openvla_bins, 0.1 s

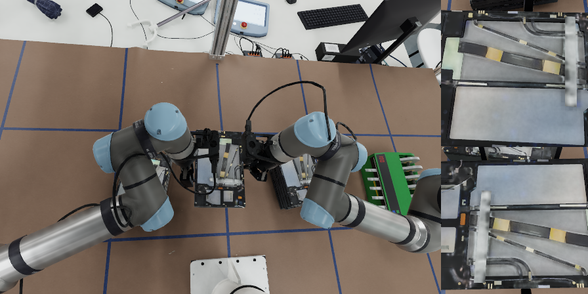R 85 62 834, -40 33 85, -1 -93 36, 0. L -87 60 817, 8 37 92, 2 93 -38, 88. Camera 980, 17 -37 -92

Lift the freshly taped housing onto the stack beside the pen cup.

123 129 128 127 128 128 0 123 129 128 128 128 129 255
